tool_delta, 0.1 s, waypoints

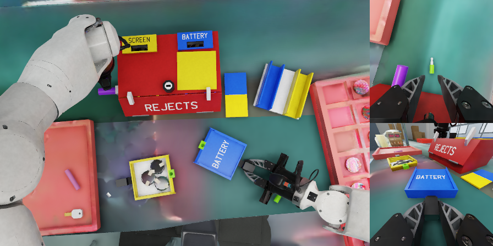R 139 856 -50, -78 50 38, 43 0 90, 22. L -281 803 232, -26 96 7, -29 -14 95, 30. Camera 868, -5 99 9, 100 5 0

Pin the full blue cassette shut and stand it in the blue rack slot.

R501500500501500500485 L499501508501499500501
